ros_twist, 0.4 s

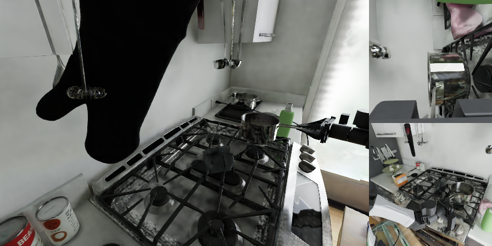R 453 -218 185, 95 -29 -8, -8 2 -100, 10. Camera 504 547 508, 51 -74 -43, -83 -56 -2

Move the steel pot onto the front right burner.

twist: {linear: {x: -0.001, y: 0.000, z: -0.024}, angular: {x: 0.02, y: 0.04, z: 0.00}}
gripper: {position: 0.000}
